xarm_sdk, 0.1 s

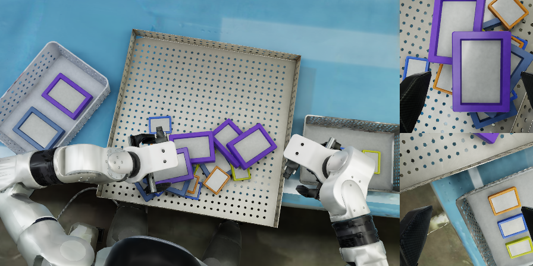R 278 -228 110, 4 17 -99, 97 -25 0, 85. L 220 62 97, 25 -44 -86, -90 -44 -4, 85. Camera 135 -35 966, 19 5 -98, 25 -97 0
right.set_servo_cartesian([278.5, -228.3, 110.4, 179.9, -9.9, 75.3])
right.set_gripper_position(850)
left.set_servo_cartesian([219.7, 61.9, 96.5, -177.5, -30.6, -65.3])
left.set_gripper_position(850)

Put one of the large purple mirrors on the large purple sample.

right.set_servo_cartesian([278.8, -228.2, 110.4, 179.9, -9.9, 75.4])
left.set_servo_cartesian([219.2, 56.0, 91.7, -177.2, -30.7, -65.4])
